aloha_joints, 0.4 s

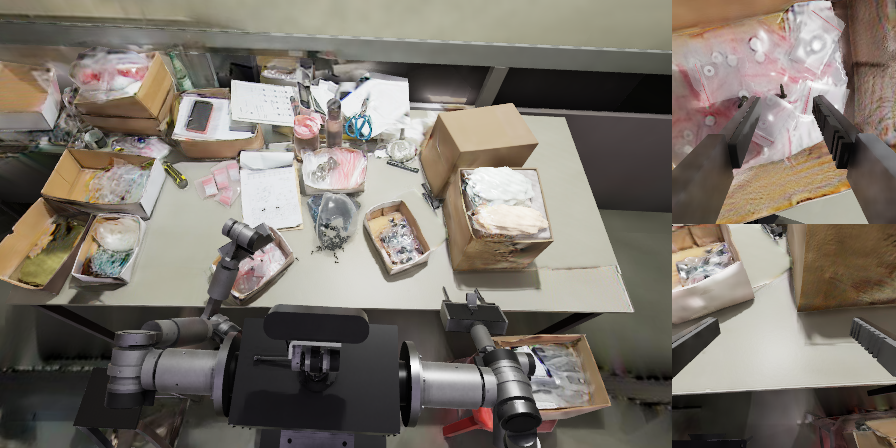R joints 65 -70 -68 -138 28 64 1, 316 -407 141, 79 -1 -62, -1 -100 0, 92. L joints -108 -104 118 -108 8 119 -60, 433 246 74, 19 -6 -98, 55 -82 15, 37. Camera -107 -26 1298, 48 1 -88, 5 -100 2
[-1.885, -1.819, 2.057, -1.884, 0.131, 2.079, -1.054, 0.40, 1.127, -1.226, -1.182, -2.405, 0.496, 1.121, 0.021, 1.00]

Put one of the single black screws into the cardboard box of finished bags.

[-1.967, -1.859, 2.081, -2.055, 0.144, 2.333, -1.059, 0.99, 1.127, -1.226, -1.182, -2.405, 0.496, 1.121, 0.021, 1.00]
